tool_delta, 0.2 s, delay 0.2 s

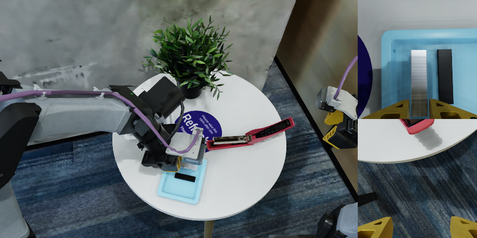R 356 630 375, -44 89 15, 32 0 95, 42. L 5 689 319, 45 89 -9, -24 2 -97, 11. Camera 718, 1 84 54, 100 -1 0

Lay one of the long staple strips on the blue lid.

R500500500500500500499 L493499511496498498494
